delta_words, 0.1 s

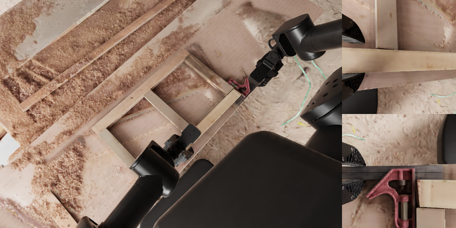R 383 925 478, 1 100 0, -72 0 69, 23. L 50 921 193, 28 88 38, 72 7 -69, 51. Camera 940, 0 94 33, 100 0 0

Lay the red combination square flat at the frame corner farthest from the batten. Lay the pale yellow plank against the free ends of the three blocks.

R left 3 down 1 away 3 tipaway 0 close 23 L right 0 close 1
